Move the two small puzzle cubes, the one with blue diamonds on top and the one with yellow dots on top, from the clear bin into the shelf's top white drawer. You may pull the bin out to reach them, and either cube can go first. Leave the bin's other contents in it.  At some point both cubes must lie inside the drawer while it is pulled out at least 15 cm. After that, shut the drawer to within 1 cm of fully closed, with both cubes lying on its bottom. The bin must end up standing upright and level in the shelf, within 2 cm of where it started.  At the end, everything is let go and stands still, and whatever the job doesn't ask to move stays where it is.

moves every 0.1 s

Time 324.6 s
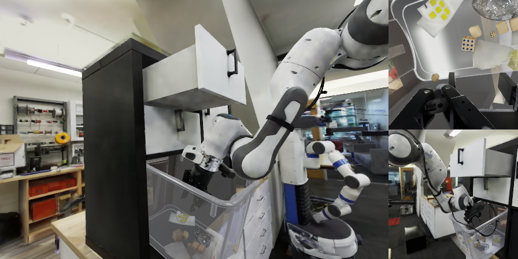C497 R489563399459586530550549428058e603451339

R473569540480502488500
R473567534482502490500
R477556526486502493500
R481545519490501495500
R487530515493501497500
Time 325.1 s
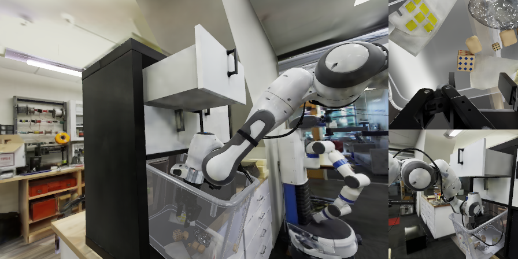C497 R482581407469594515554530422058e597469353

R493518512495501498500
R497511510496501499500
R500508508497502499500
R502507507497502499500
R503508506497502499500
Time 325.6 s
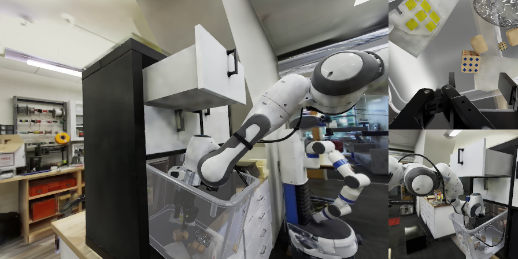C497 R480583409470594514554529421058e596473354

R503508506
R502506505
R501504503
hold
hold
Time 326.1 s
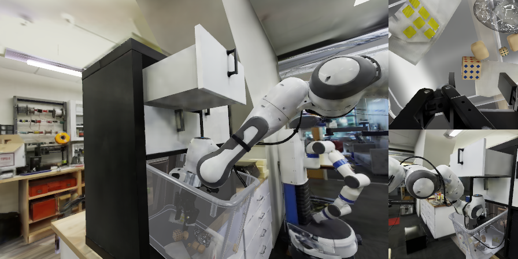C497 R481585410470595512553527420058e595476356

R500498499
R500498499
R500499498
R500499498
R500499498
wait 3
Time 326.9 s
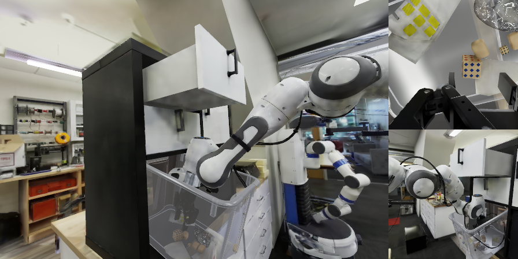C497 R480585410470595512553527420058e595476355

hold
R502499500
R498509501500499499500
R496516502499499500500
R494519503
R491522505
R490522505
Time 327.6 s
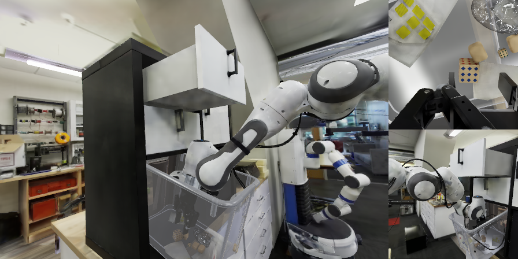C497 R480589410471595511554526420058e594478356

R489521505
R489518505
R490516506
R491515507
R492514507
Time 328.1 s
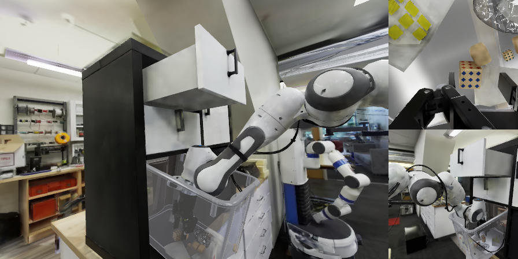C497 R479594410471595510554525420058e593483357

R492514507500499501500
R493512506
R494509505
R494507504
R495505503
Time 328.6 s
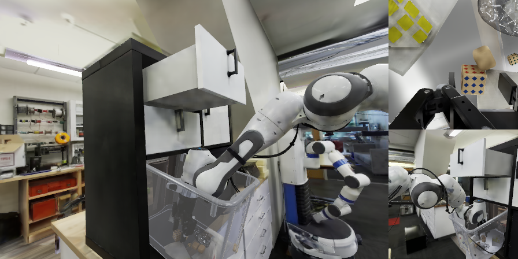C497 R478596411471595510554525420058e592485357

R495504502
R496504502
R496504502
R497504502
R498502501
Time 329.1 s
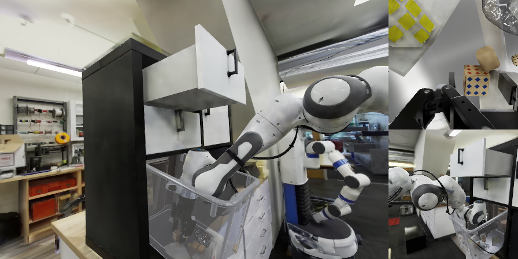C497 R477597411470595510555526420058e592487357

hold
hold
hold
hold
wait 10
R501500500500500500460
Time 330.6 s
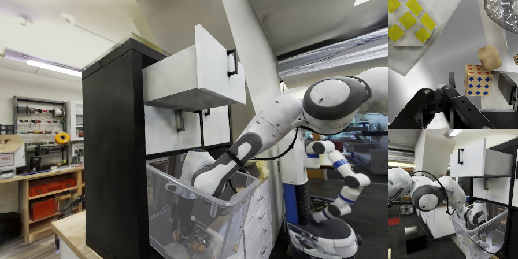C497 R476597411470595510554526420056e591488357

R501500500500500500460
R501500500500500500460
R501500500500500500460
R501500500500500500464
R502503499500500500469
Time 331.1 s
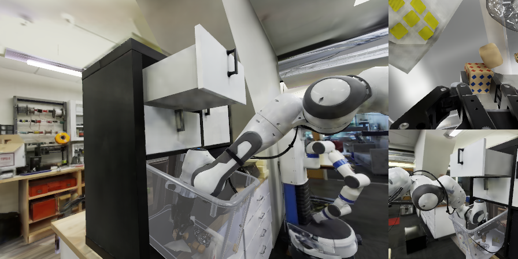C497 R476596412470595510554526420029e591487357

R504496497500500500471
R506487496500500500471
R509477494500500500471
R511468493
R512462492502500502490
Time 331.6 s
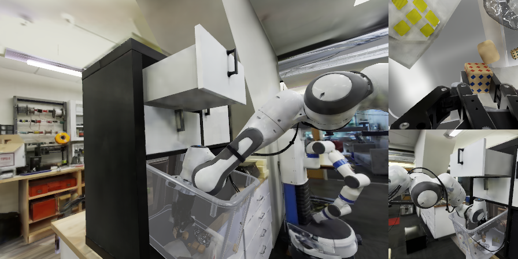C497 R477592411469595510555526421028e593484357

R513460491504500503490
R513466490504500504490
R512472491504500504490
R511482493503501503490
R509488496502502502490
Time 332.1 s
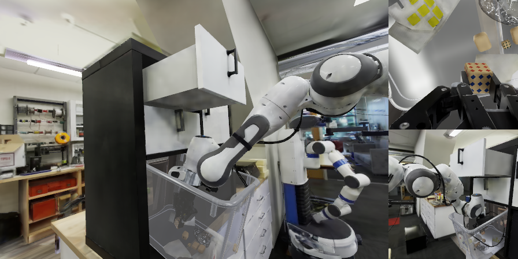C497 R479583409467594512556530423028e596474355

R506492498502502502490
R504493499502502502490
R502493500502502502490
R502493501502502502490
R502494501
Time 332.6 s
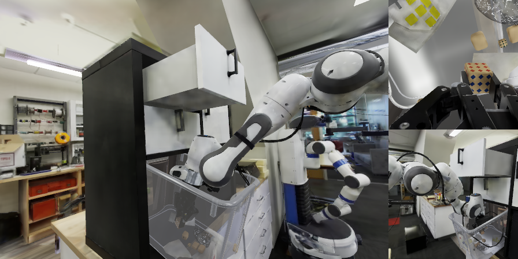C497 R480582408466593513555531422028e597472355

R502495502
R502498502
hold
hold
hold
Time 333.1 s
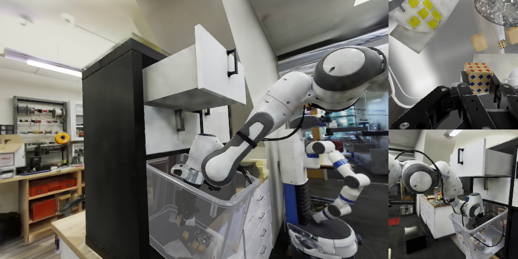C497 R481581408466593514554532422028e598471355

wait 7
R501490497503500502490
R504479494505500504490
R512462486511500507490
R520447478516500509490
R528438470518501509490
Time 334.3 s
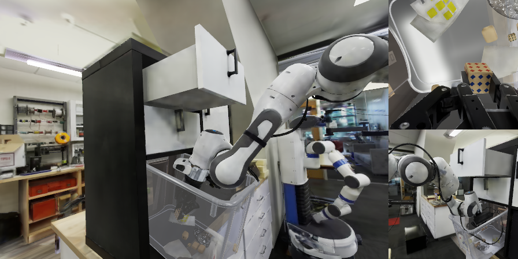C497 R480572407456586525551547428028e599464349

R533434464519502508490
R536438462516502506490
R536442461513503505490
R535448461511503503490
R534452461509503502490
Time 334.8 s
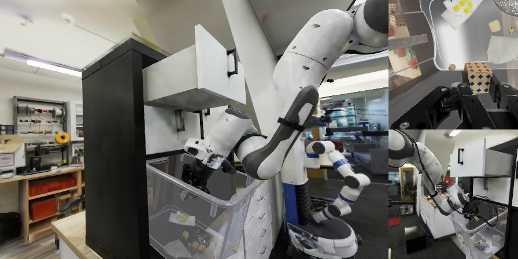C497 R487553397450576542546564439028e600447327

R535452457509503501490
R535450454508504500490
R539444447509504499490
R543438444509505498490
R547432441509504499490
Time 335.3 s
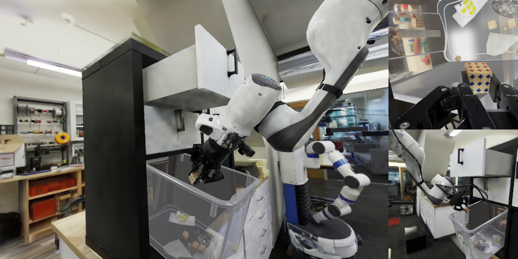C497 R498532378451568555544573448028e618433310

R551428440508503500490
R553424442506500500490
R554422444505499499490
R550418449504496498490
R547416454503495496490e592515533
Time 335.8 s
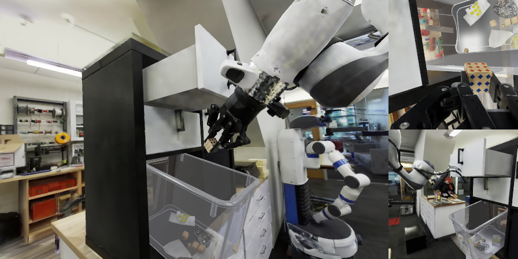C497 R511504358450563560542578454028e654428319

R542414460500493494490e576518529
R537413463499492493490
R529410469497490492490
R522407474497490491490
R514403480496488490490
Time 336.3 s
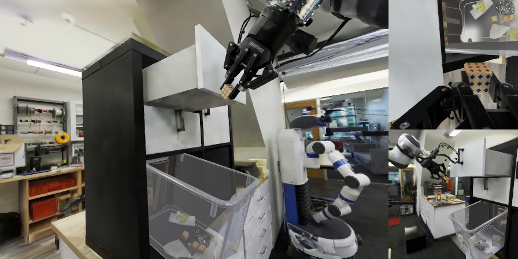C497 R521475347448565555548576456028e674433327

R507402483496487489490
R500401489494485488490e479492497
R495401493494484488490e467487491
R486406502494483488490
R478413508494483489490
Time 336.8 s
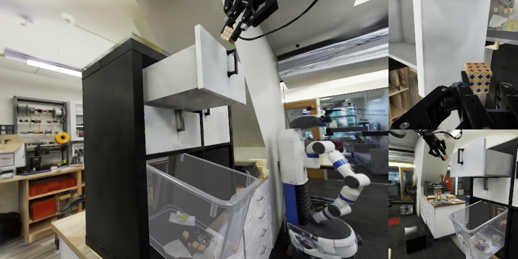C497 R524437346445574538562567459028e670433329

R467429515495485488490
R459440519497487488490
R451455524500489489490
R446464527502492490490
R442479531506496490490
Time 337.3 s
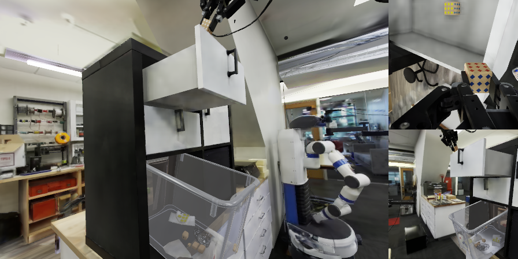C497 R511424361449583522574555461028e646429323

R441488534510499490490
R441502535513502490490
R438520534515504487490e376544470
R438550530512505484490
R444570530506504484490
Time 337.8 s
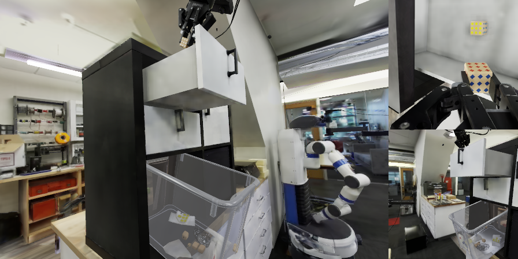C497 R497425375455585528574553459028e615434308

R459574524498502486490
R474566515493499489490
R484552504490496492490
R488544497490495494490
R489536492491494496490
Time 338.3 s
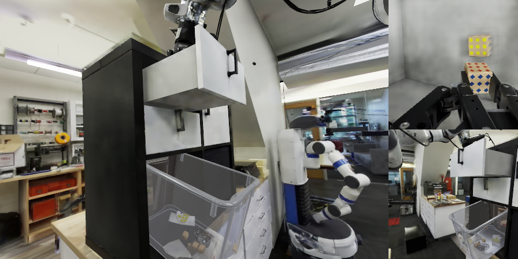C497 R488452386469592525577540450028e599444313

R488533491493493497490
R487531490495493498490
R487530490496493499490
R488522490497493500490
R488515488497493500490
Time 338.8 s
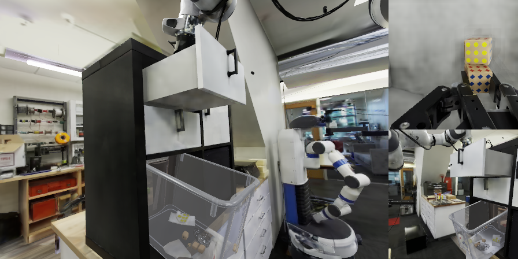C497 R487460388471593522578536449028e598445313

R490509487497493500490
R490506487498494501490
R490505487498494501490
R490505487498494501490
R491505489498494501490
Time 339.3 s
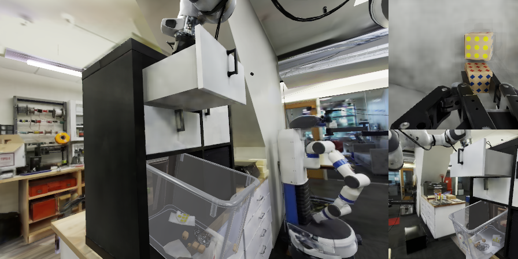C497 R485462386471594520580535451028e598445313

R494504493498496500490
R497502497
R499501500e502499504
R500500502e502499504
R501499504
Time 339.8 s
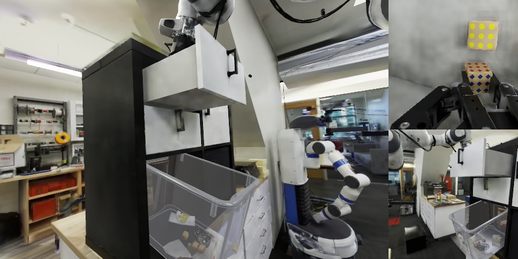C497 R483463384469594517581535453027e597446314

R503497504
R504497502
R503497500
R502498499
R502498498
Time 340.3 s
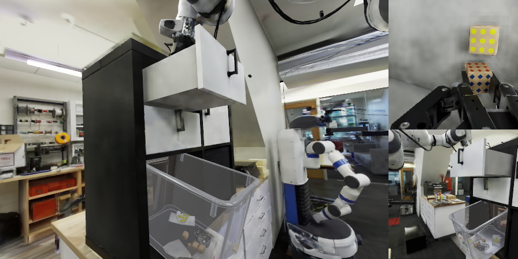C497 R484463385470594518581535454027e597446315

R502499498
R502499499
R502500499
hold
hold
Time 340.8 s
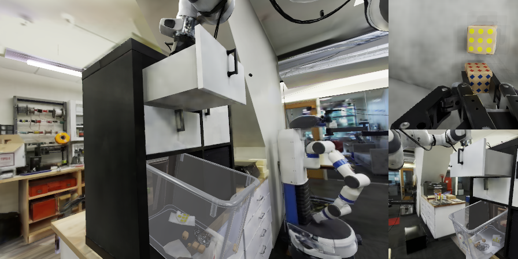C497 R484462385470594518581535453027e598445315

R500501499500500500521
R500501500500500500521
R500501500500500500521
R500501500500500500513
R500501500500500500505
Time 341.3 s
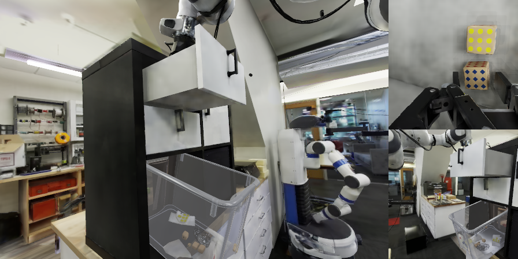C497 R484462385470594518581535453048e598445315

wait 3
R503488497
R507476495501500501500
R506456494506503503500
R504440494511506506500
R506429492514509508500
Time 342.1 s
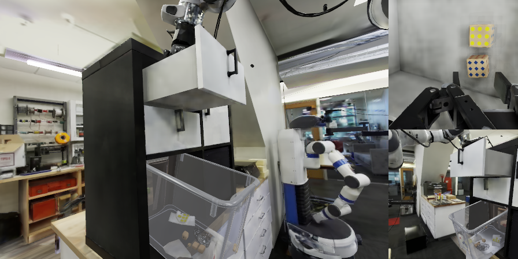C497 R486451383467592524578540452048e600444314

R509425487515510509500
R519428480513510510487
R528431476511509511487
R538443471508509511481
R545457468504509511490
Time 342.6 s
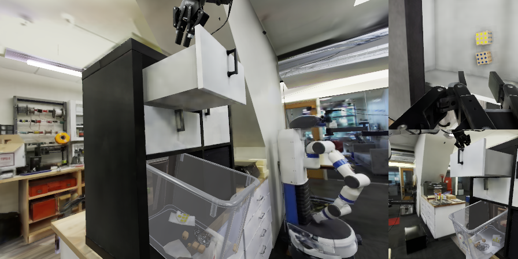C497 R496422376464581547565558451031e610437307

R547477467501508510482e596464518
R531497473498503508490
R529506471498501508491e578483544
R533513469500503510490
R541517464503506512491
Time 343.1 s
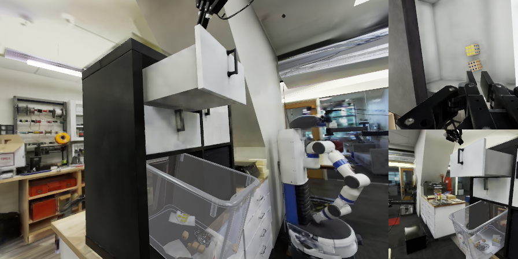C497 R510415370464575556553566446014e634428312

R545530464505508513486
R547542469508510514493
R542560479510511514495
R536572486511512514500
R525577495510511513500
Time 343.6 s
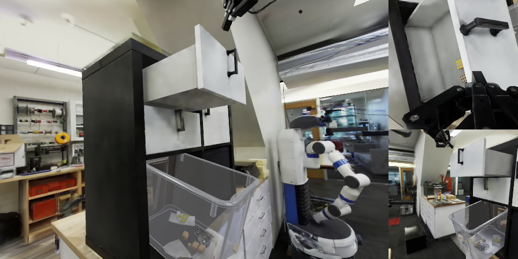C497 R527427360465560572529580448000e661430323

R515575501510509512500
R502563507508506509500
R493550511506504506500e507500492
R487535513503503503500e497496489
R484524514502502501500
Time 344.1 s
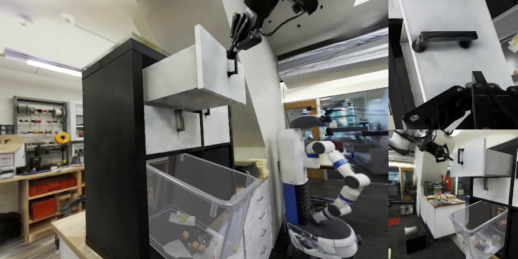C497 R528445363466549580516587453000e669431324

R485515510
R487510507
R489508505
R491507505
R492506505
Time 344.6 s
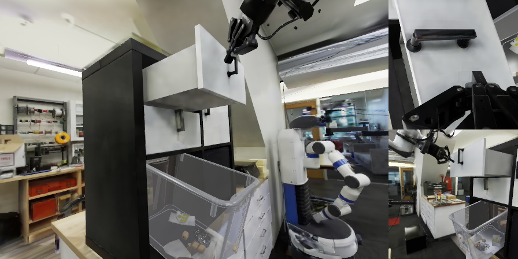C497 R527447364467548581515587454000e667430322

R492506505
R493506504
R494504503
R496502501
R498499500
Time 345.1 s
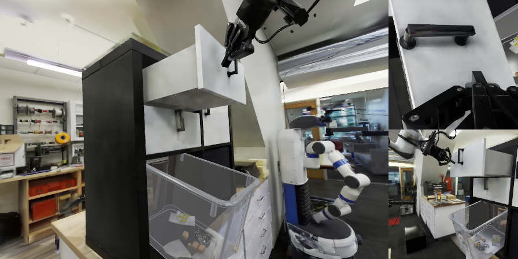C497 R525449365467549581516587454000e666430322

R500497500
R500497500
R501498500
hold
hold
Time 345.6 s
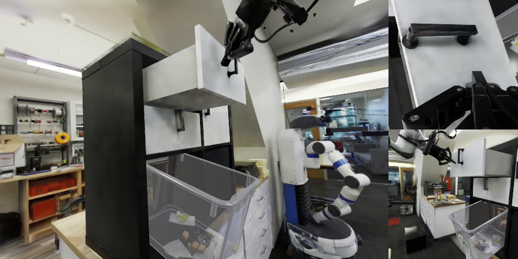C497 R525449365467548581516587454000e665430322

hold
R494500504
R488500509500501500500
R478500516501501500500
R470500521501502499500
R459500529502503498500
R450500535502505497500
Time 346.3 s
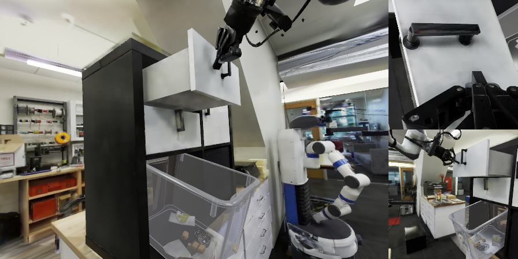C497 R518449371468548582514588454000e658429319

R444500539502505496500
R440499540502506495500
R438498540501504496500
R437497540500503497500
R439496538500501498500
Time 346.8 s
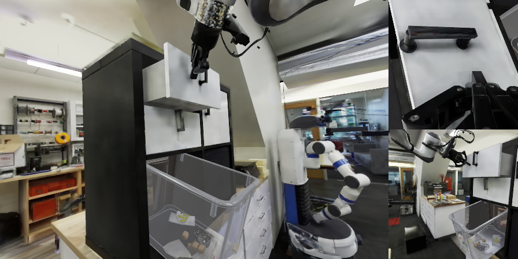C497 R500450385473549583515587453000e636428311

R440495538500499499500
R447495533501498500500
R453495528502497500500
R461495523502497500500
R466495519501497501500
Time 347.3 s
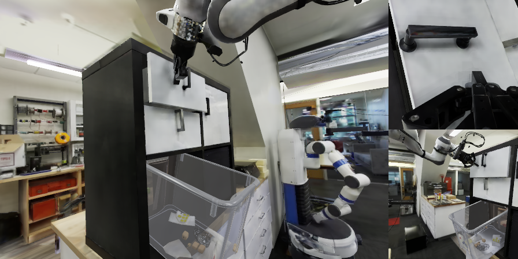C497 R485450396471550582516587453000e617433306

R471496516501497501500
R475496515501497501500
R481496510e483509506
R487497507
R491497504
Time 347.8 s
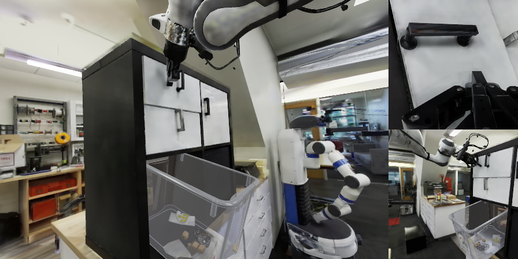C497 R479449399469549582516587454000e610436307

R495497502
R496497501
R496497501
R497498501
R498499502
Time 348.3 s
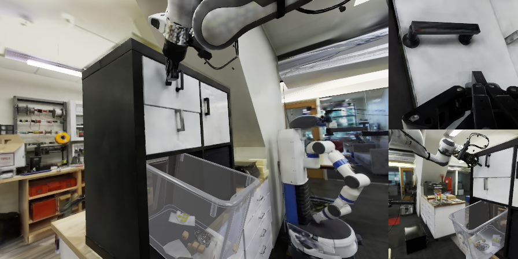C497 R478449400469548582516588454000e609437308

hold
hold
hold
hold
hold
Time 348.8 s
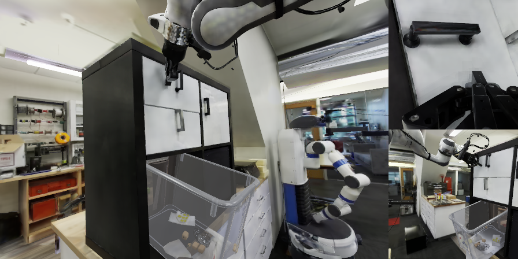C497 R477448400469549582516587454000e609437308

hold
R509501494
R517501487
R521509482498500497500
R525518476496501495500
R525536473492502490500
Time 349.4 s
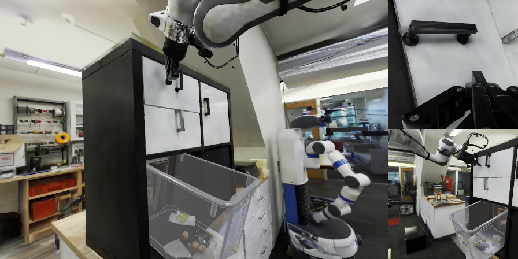C497 R479449397469550581518587454000e610436307

R524550471489502486500
R524568467486500481514
R525580464483498478510
R529587462482496477519
R533589461482494478510
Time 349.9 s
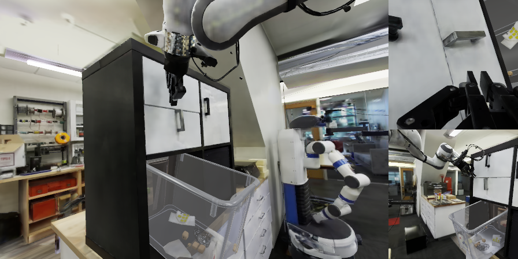C497 R483470389479566573534574443013e610436306

R539588461483492481520
R546587461484490483511
R555583460485488487521
R561580458485486490513
R570575459485484495515
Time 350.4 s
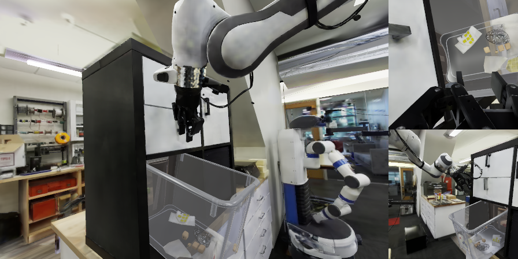C497 R494503380487580558555555437042e616434307

R577572459485482499508
R585566464486481504500
R593562469487480507500
R596557473488480510500
R596553473489481511500e599493517
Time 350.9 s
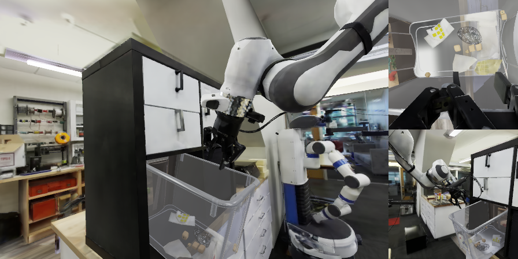C497 R518525378473585545564551442048e637428313

R586546471491483511500e585498510
R574539470493486510500
R554529468495489508500
R539522468496491506500
R524515470497493504500
